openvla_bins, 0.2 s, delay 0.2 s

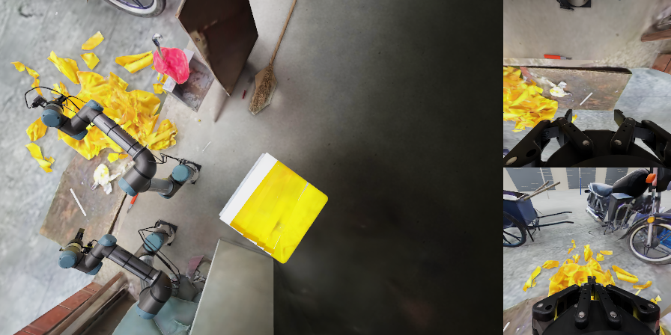R -1093 -372 1386, -48 -47 74, 72 -69 3, 3. L -1034 422 1480, -44 -10 89, -33 94 -5, 88. Camera 2109, 0 -4 -100

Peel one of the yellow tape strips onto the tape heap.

91 132 157 130 126 120 0 128 128 128 128 128 128 255
